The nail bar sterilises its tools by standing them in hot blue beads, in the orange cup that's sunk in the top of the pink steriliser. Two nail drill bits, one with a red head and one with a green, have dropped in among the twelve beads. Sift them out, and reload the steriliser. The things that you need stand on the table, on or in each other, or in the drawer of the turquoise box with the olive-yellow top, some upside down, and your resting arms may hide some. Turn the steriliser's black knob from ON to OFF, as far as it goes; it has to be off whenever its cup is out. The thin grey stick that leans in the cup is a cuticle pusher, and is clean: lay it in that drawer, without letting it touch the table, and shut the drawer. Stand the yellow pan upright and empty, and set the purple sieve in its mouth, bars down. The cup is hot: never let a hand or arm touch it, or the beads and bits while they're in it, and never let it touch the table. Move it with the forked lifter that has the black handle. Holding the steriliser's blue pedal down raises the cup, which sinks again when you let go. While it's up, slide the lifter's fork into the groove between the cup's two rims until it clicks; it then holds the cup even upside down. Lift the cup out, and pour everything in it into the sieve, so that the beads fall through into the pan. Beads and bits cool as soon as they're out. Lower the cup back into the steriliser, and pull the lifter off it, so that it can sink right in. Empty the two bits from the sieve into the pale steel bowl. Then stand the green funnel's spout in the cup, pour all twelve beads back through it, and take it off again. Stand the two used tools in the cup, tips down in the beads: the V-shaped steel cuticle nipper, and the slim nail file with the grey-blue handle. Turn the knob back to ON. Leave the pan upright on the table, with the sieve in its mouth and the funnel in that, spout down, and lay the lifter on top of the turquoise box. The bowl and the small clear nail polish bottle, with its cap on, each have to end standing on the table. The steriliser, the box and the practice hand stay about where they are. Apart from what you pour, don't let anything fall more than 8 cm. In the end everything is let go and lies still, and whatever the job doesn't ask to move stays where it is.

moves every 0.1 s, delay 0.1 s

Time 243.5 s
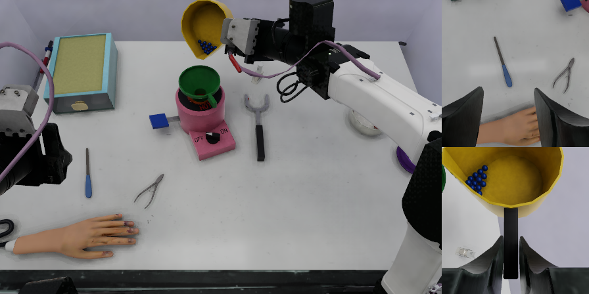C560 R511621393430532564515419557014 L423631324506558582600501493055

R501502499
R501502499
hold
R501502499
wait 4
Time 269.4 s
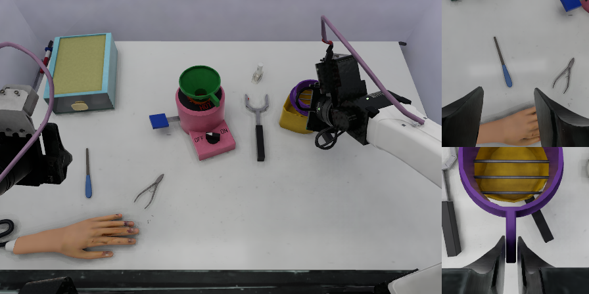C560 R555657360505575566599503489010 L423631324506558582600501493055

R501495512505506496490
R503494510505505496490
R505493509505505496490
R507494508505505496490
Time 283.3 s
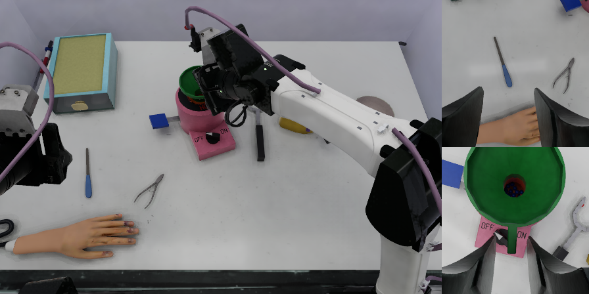C560 R496647368459570558581500558031 L423631324506558582600501492055

R500503500499500500468
R500502500499500500480
R499502499499500500491
R499502499499500500491
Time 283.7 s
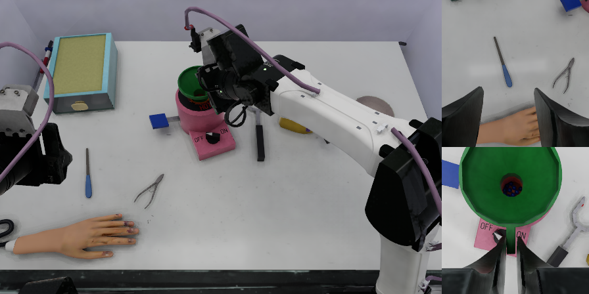C560 R496647368459570558582500558009 L423631324506558582600501492055

R499502499499500500491
hold
hold
R500498499
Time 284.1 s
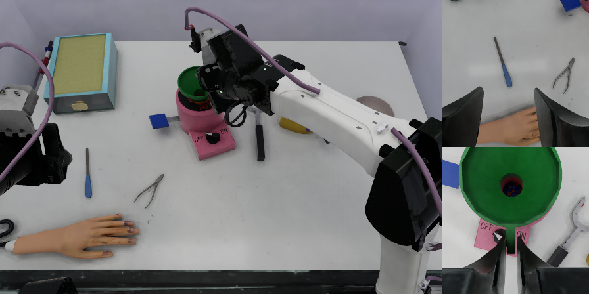C560 R496647368459570558581500558009 L423631324506558582600501492055

R500495499
R501487499
R501478499
R501470499
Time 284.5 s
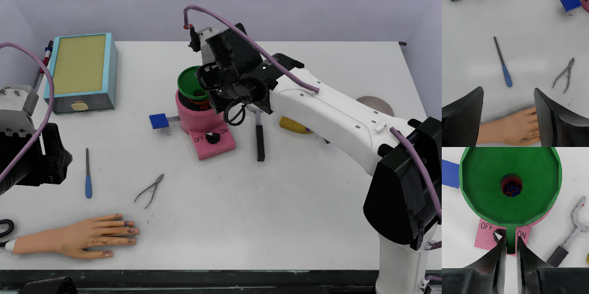C560 R496647368459571557581500558009 L423631324506558582600501492055

R500464499
R501470499
R501480498
R502489498
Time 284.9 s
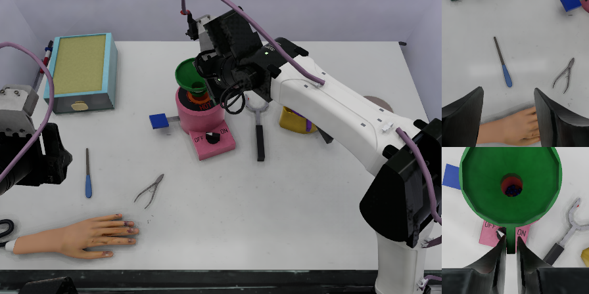C560 R495640368459571557581500558009 L423631324506558582600501492055

R502491499
R500489501
R500488502
R499488502
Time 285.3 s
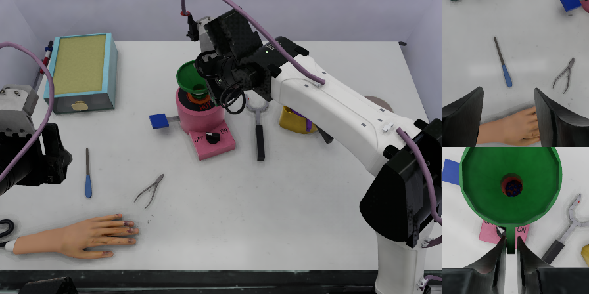C560 R496641367460573556581500558009 L423631324506558582600501492055

R499488502
R500489502
R500491501
R500493500
R500493500
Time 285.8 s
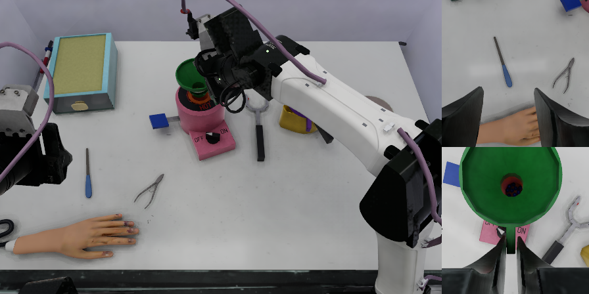C560 R495640368459572556581500558009 L423631324506558582600501492055

R500493500
R500493500
R500493500
R500493500
R500494500
R500495500
R500498500
hold
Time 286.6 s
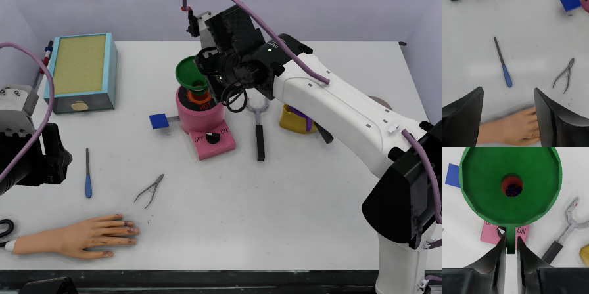C560 R495638367459571557581500558009 L423631324506558582600501492055

R500502501
R499502501
R499502501
R500502501
R500502501
R511496501499502500491
R523490501499505500491
R537486501500507500491
R549484500500509500491
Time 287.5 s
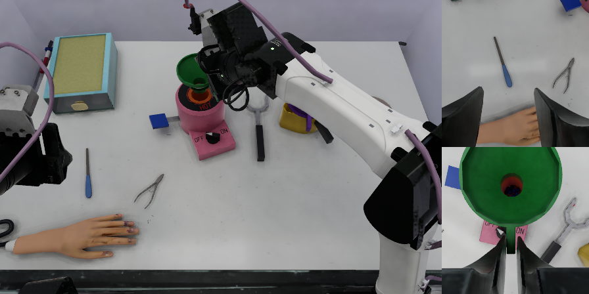C560 R497636368459570558582500557009 L423631324506558582600501492055

R553489497499509499491
R553497497498509498491
R551507497496508497491
R551514496495508497491
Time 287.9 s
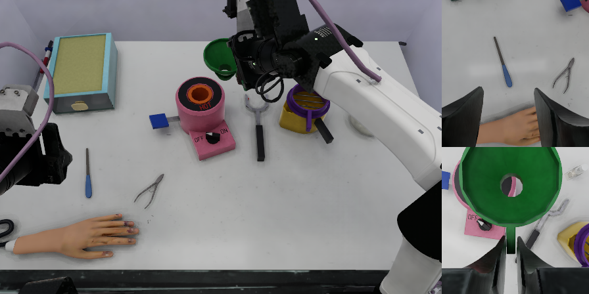C560 R512629369463567564587501549009 L423631324506558582600501492055

R538514497496506497491
R537512496496505497491
R538508497498505498491
R545509497498506498491
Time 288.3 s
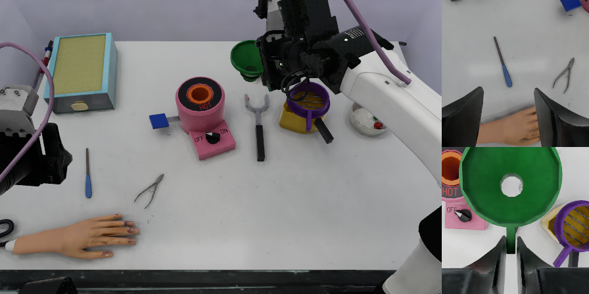C560 R525630369469569565591501542009 L423631324506558582600501492055

R538508498498505498491
R537506500499505498491
R535507500499505499491
R542510499499506499491
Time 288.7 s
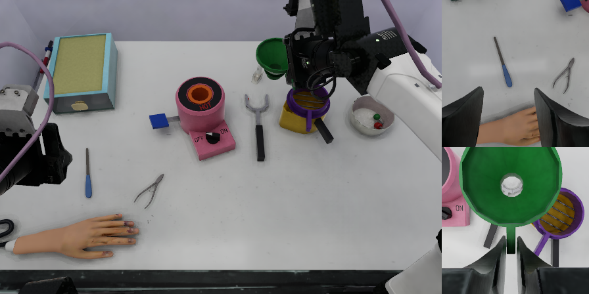C560 R537629369475569568594500534009 L423631324506558582600501492055

R535510500499505499491
R532516500499505499491
R525522498498503499491
R524528497496503498491
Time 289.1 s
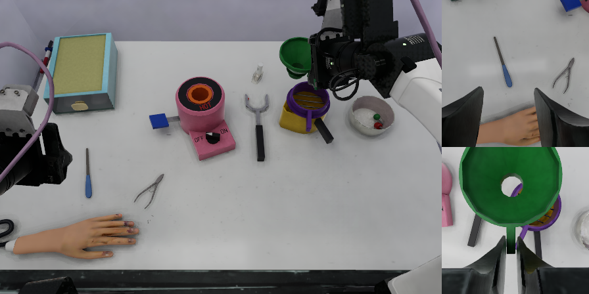C560 R548629369480568570596500527009 L423631324506558582600501492055

R524527498496503498491
R520521499498503499491
R515519498
R511517498499501499491
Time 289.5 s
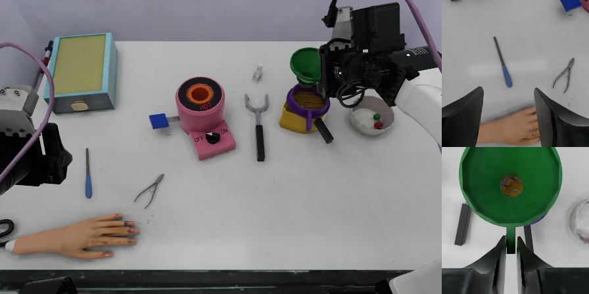C560 R555636368484570569598500522009 L423631324506558582600501492055

R509515499
R508515499
R509516498498501499491
R509516498
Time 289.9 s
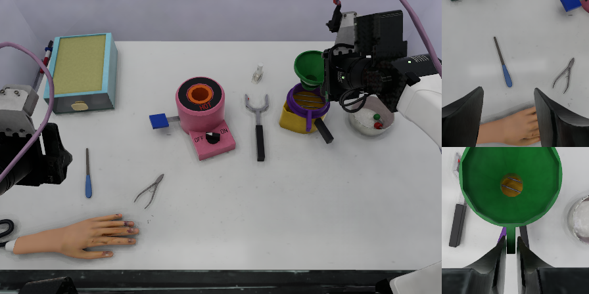C560 R558638368485570570598500520009 L423631324506558582600501492055

R509515497
R507513497
R505511497
R503509498
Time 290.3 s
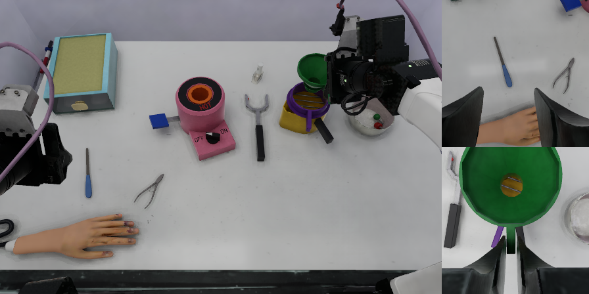C560 R559640368486570570598500519009 L423631324506558582600501492055

R502509497
R502509497
R501507498
R500504499
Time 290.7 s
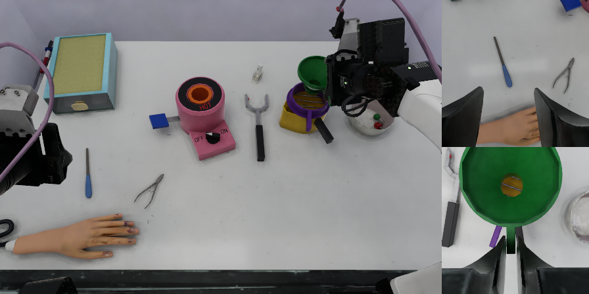C560 R560642368486571569598500520009 L423631324506558582600501492055

R500502500
R500502500
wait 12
R500504500
R500506500
R500512500
R500517501
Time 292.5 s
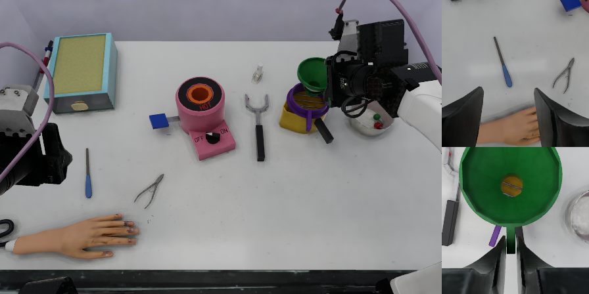C560 R560643367486571569598500520009 L423631324506558582600501492055

R500521502
R499520504501501500491
R499515505
R499512506
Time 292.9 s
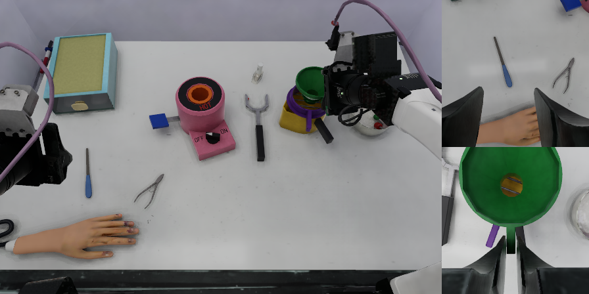C560 R560649366486572568598500520009 L423631324506558582600501492055

R499510506
R498510505
R499511504
R499509504
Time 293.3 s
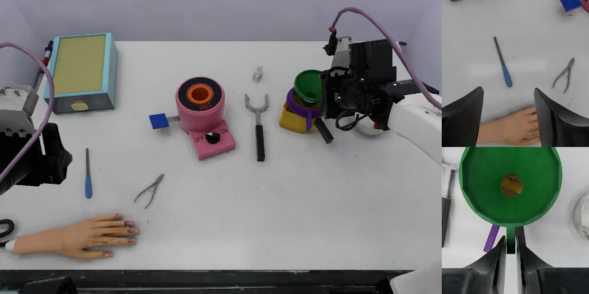C560 R560652367486572568598500520009 L423631324506558582600501492055

R498508504
R498509504
R499508503
R499506502
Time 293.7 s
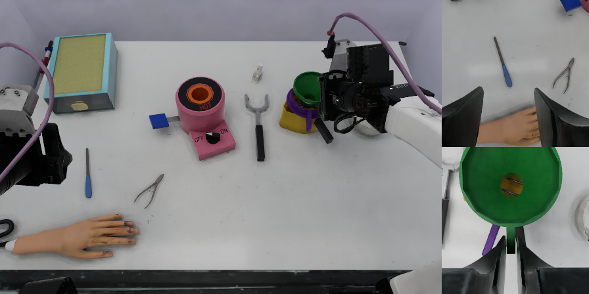C560 R560654367486571569598500520009 L423631324506558582600501492055

R499503502
R499503501
R499503501
R499503501
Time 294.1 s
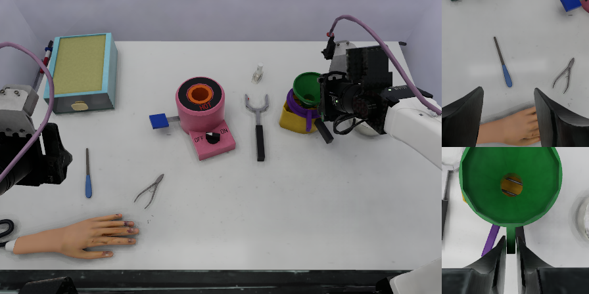C560 R560655368486571569598500520009 L423631324506558582600501492055

R499503501
R499502500
R499502499
R500502499
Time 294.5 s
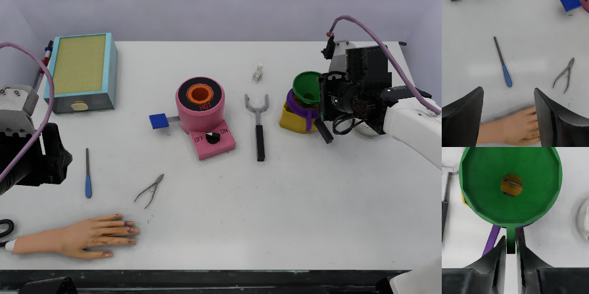C560 R560655368486571569598500520009 L423631324506558582600501492055

R501502499
R501502499
R501502499
R501502499
R501502499
R501502499
R501502499
R501502499
R501502499
R501502498
R501502498
R501502498
R501502498
R501502498
R501502499
R501502499
R501502498499501500518 L504501505501501500500
R501502498499501500518 L508502509503503500500
R500501499499500500516 L519511513502507500495
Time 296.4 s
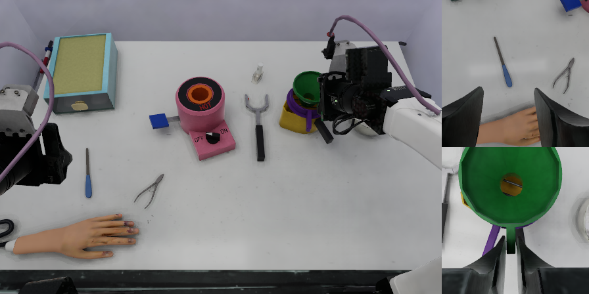C560 R560656368487571569598500519017 L423630324506557582600501492055

R498496501 L528520516500510500495
R497492503 L529524515499511500500
R497492503 L529525516498510500495
R496492503 L529525516499509501495
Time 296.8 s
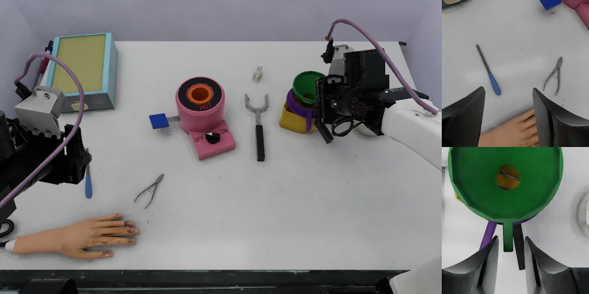C560 R561658367488573568598499518026 L432636327516558580598501480050

R496492503 L533526516499510501500
R497492503 L524517512501507500500
R498486503 L522518511499505500495
R498479503 L523522510498506501495
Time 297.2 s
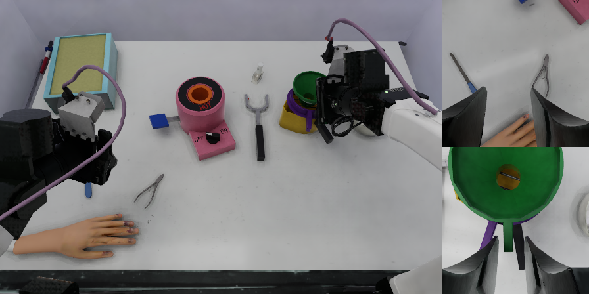C560 R561658367488573568598499518026 L441644330525562575595501468046

R498474503 L529529509496508501500
R498478501 L524527506496507501500
R499478498 L522524507497505501495
R500478496 L521519508498504501500
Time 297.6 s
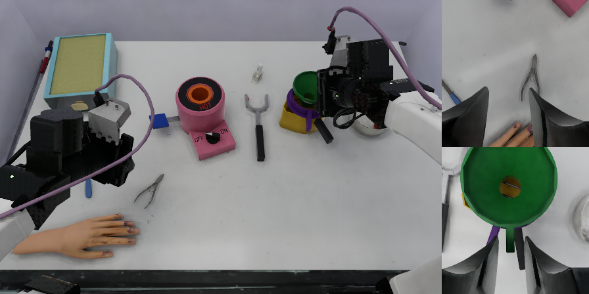C560 R560653369487572569598500519026 L449652332530566569591501459042

R500476496 L523521508498505501500
R500476497 L520521506497504501500
R499479497 L515517505498502501500
R500485497 L510511504
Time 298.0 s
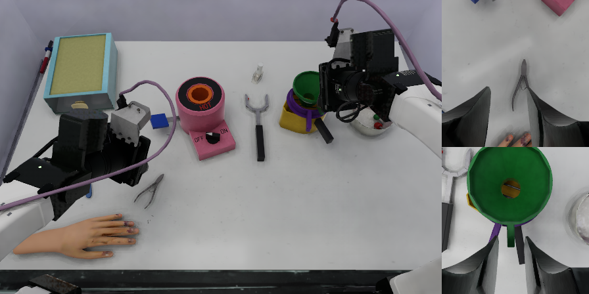C560 R560648369487572569598500519026 L456658334534569564588501453038

R500489497 L508509504500501500500
R500492497 L507508503
R499492498 L507509503499501500500
R499491499 L508510501
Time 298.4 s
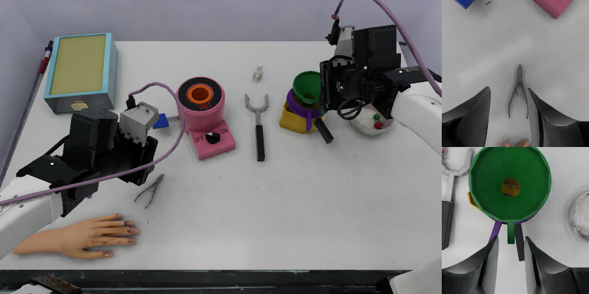C560 R560647368487572568598500519026 L459660335535569563587501451038

R499491499 L507510501
R500491499 L508509501499501501500
R500493500 L506508501
R500496500 L503507501
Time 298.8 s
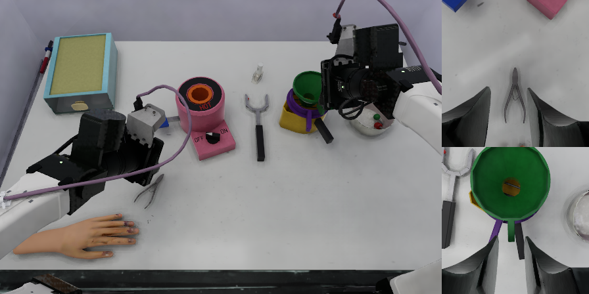C560 R560645368487572568598500519026 L461662336536570562586501449038

L501503501
R500502500 L500502501
R500502500
R500502500 L500502500
R500502500 L500502500
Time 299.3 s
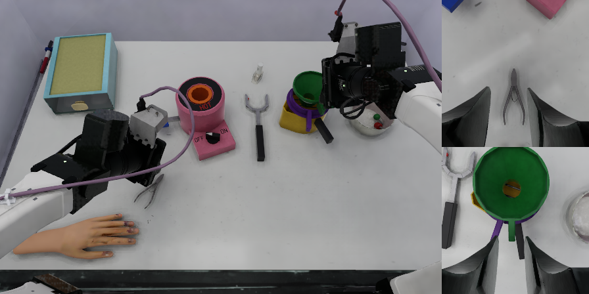C560 R560644368487571569598500519026 L462663336535570561586501449038

R500502500 L500502499
R500502500 L500503499
R500502500 L500502499
R500502500 L500502499
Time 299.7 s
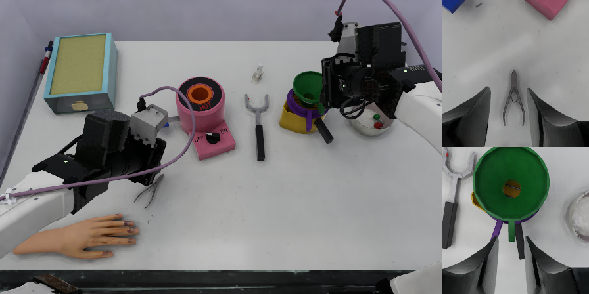C560 R560644368487571569598500519026 L462663336535570562586501450038

R501502500
R500502500
R500502500
R500502500
R500502500
hold
hold
hold
R501502500
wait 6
L501511500
L502522500
L502532500
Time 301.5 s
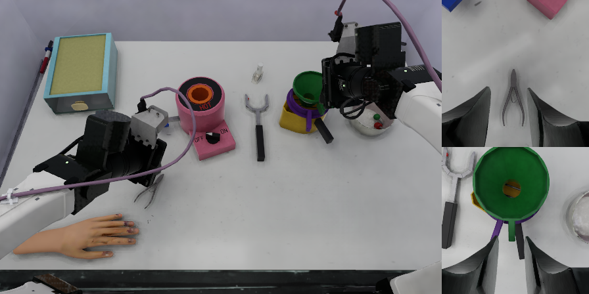C560 R560644368487571569598500519026 L462665336535571561586501450038

L503531502
L504522506503500498500
L504509509505500497500
L504505510505500497500
